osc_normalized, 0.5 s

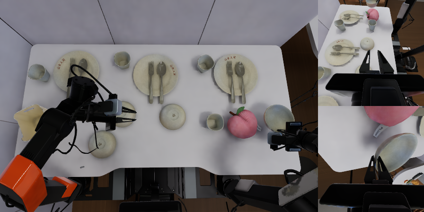R 231 -496 87, 28 3 -96, 96 4 29, 7. L 265 69 212, 1 -86 -51, -100 -2 1, 22. Camera 152 -2 850, 23 -2 -97, 1 -100 2

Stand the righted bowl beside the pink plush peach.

[0.013, -0.082, -0.213, 0.002, 0.011, -0.027, 1.00, 0.000, 0.000, 0.000, 0.000, 0.000, 0.000, 0.53]
